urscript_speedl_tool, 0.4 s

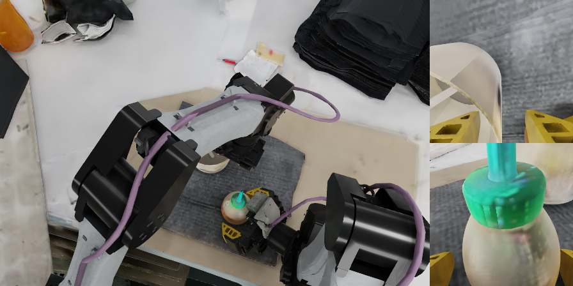R 53 739 157, -75 33 57, 62 6 78, 83. L 39 695 270, -11 99 6, 88 12 -46, 37. Camera 777, 0 92 40, 100 0 0

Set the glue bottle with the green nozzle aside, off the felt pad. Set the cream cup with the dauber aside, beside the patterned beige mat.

speedl(in_tool([-0.001, 0.001, 0.001, -0.01, -0.01, 0.00]), a=5) # right
rq_move(74) # right
speedl(in_tool([0.001, -0.002, 0.001, 0.00, -0.01, 0.00]), a=5) # left
rq_move(197) # left
